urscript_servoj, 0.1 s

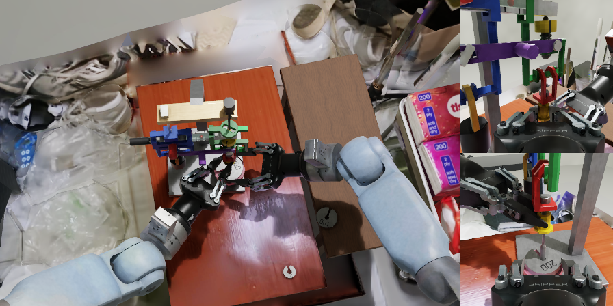R joints -43 62 -2 64 8 6 -54, 472 -47 64, 22 83 -51, 97 -25 1, 58. L joints 23 -52 64 -88 -48 -21 -21, 473 -40 138, 70 -66 -26, -68 -73 0, 18. Camera 108 6 1352, 30 -4 -95, -13 -99 0
servoj([-0.7420, 1.0875, -0.0316, 1.1176, 0.1333, 0.1081, -0.9507]) # right
rq_move(112) # right
servoj([0.4069, -0.9039, 1.1143, -1.5410, -0.8324, -0.3651, -0.3752]) # left
rq_move(210) # left

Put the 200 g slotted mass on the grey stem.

servoj([-0.7418, 1.0890, -0.0324, 1.1149, 0.1324, 0.1107, -0.9499]) # right
rq_move(200) # right
rq_move(255) # left
